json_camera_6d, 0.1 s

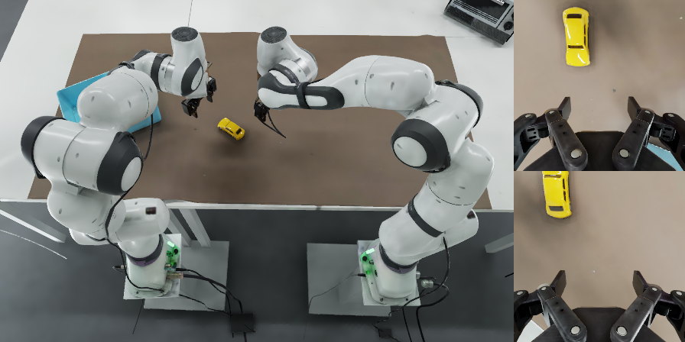R 47 -206 1235, 1 44 90, 59 -73 35, 87. L -191 -221 1257, -1 42 91, -60 72 -34, 76. Camera 1152, -1 -44 -90
{"right": {"position": [0.047, -0.206, 1.235], "rotation": [-0.805, -0.530, 0.267, 0.594, -0.725, 0.349], "gripper": 0.087}, "left": {"position": [-0.191, -0.221, 1.257], "rotation": [0.799, 0.548, -0.249, -0.602, 0.724, -0.338], "gripper": 0.076}}

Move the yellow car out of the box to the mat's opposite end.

{"right": {"position": [-0.008, -0.209, 1.261], "rotation": [-0.798, -0.538, 0.272, 0.603, -0.721, 0.342], "gripper": 0.088}, "left": {"position": [-0.235, -0.219, 1.231], "rotation": [0.796, 0.541, -0.273, -0.606, 0.719, -0.341], "gripper": 0.076}}
